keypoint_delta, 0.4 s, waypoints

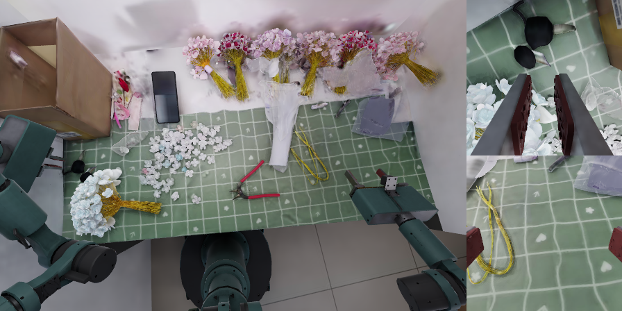R 394 552 59, -6 65 75, 100 3 5, 86. L -436 529 83, -7 100 4, 29 -2 96, 14. Camera 661, 4 98 20, 100 -4 0

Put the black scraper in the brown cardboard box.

R500500500 L511565487549501527457499472
